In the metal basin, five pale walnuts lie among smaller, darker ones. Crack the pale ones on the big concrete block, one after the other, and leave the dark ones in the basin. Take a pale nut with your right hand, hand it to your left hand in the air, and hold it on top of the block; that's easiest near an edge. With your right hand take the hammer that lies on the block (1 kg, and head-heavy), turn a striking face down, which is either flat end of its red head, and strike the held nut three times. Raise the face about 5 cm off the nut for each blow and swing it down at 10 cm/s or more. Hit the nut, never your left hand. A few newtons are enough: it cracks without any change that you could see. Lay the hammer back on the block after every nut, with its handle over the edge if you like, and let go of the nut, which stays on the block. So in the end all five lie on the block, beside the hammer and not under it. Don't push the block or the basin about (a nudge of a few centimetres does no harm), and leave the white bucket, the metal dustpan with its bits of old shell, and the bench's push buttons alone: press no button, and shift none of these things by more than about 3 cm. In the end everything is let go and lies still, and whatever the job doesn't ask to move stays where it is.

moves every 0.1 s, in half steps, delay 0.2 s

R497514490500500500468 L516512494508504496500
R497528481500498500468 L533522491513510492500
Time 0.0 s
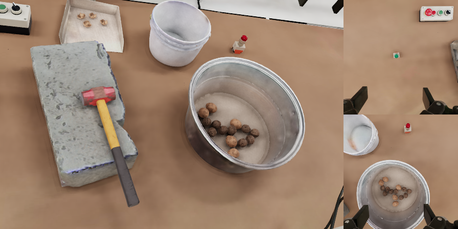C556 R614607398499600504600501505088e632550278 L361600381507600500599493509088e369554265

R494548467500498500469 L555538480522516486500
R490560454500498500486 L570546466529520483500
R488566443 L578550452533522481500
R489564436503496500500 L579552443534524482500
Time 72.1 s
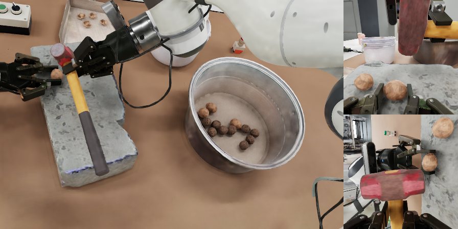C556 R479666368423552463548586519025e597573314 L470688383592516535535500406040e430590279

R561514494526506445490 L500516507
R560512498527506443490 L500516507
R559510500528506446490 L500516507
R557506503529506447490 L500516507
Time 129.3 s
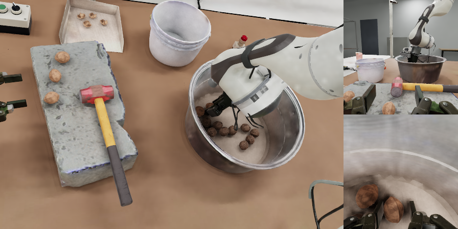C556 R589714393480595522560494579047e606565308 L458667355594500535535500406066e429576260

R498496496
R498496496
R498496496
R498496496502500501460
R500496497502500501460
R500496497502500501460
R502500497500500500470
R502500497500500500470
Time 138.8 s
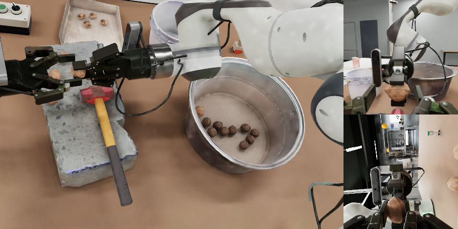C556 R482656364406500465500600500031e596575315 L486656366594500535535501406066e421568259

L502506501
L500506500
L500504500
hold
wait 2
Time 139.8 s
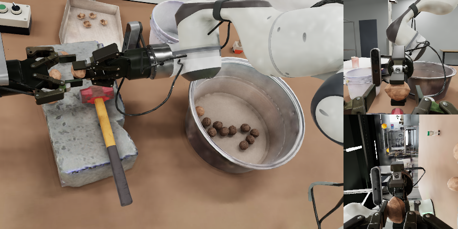C556 R482656364406500465500600500031e596575315 L486656367594500535535500406066e422569259

L503496495
L503496495
L502496494
L501498496
L501498496
L501498496
L501498496
L501498496
L502498494
L501498496
L501498496
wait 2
L496498499
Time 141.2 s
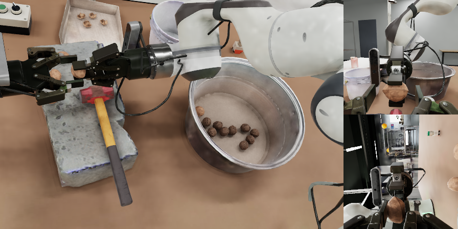C556 R482656364406500465500600500031e596575315 L487656366594500534534500406066e422569259

hold
hold
hold
hold
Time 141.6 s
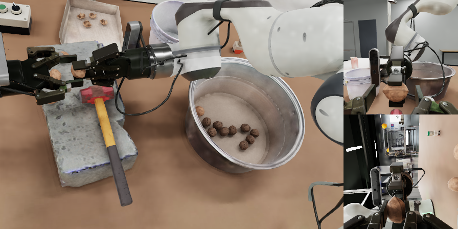C556 R482656364406500465500600500031e596575315 L487656366594500534534501406066e422569259

hold
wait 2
L500496500500498500460
L502498501500498500460
L502496501500498500460
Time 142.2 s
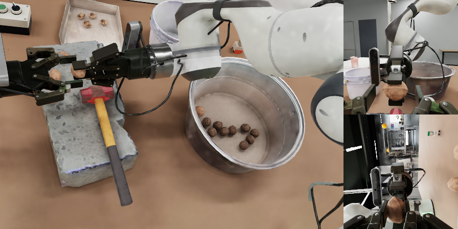C556 R482656364406500465500600500031e596575315 L487656366594500534534500406066e422569259

L500498500500498500460
L500498500500500500460
L500498500500500500460
R500500500500500500540 L500498500500500500460
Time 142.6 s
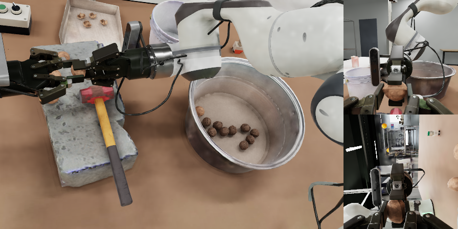C556 R482656364406500465500600500031e596575315 L487656366594501535535500406040e421568258

R500500500500500500540
R500500500500500500540
R500500500500500500530
R523504506500500500517
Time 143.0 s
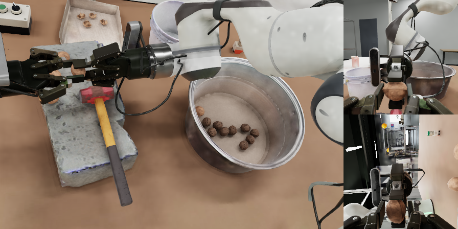C556 R482656364406500465500600500047e596575315 L487656366594501535535500406040e421568258

R546506515500500500505
R550510513505500486500 L480506491499500504490
R549510507508500474500 L459510481498500506490
R538508498512502462500 L462530466496500509490
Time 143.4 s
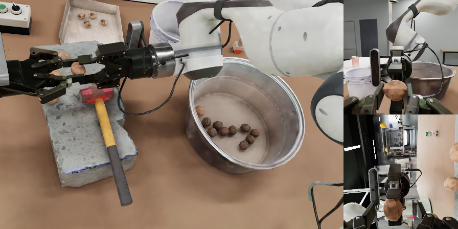C556 R484658365407503465502600501071e597575315 L487656366594501535535500406040e421568258

R528502488512504455500 L473548452496502512490
R522502479513504450500 L495562445496502512490
R521504473511504449500 L508570442498504513490
R524510473511504449500 L518576447500502514490
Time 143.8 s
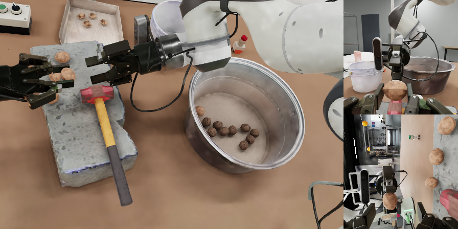C556 R489661368409523465521597510071e599571311 L481661362593505537537498407040e420567257

R524514476511504449500 L520578453500502514490
R526518477511506449500 L519576462501500513490
R527520480510506451500 L516574470501500513490
R525520478512506452500 L511570481504500512490
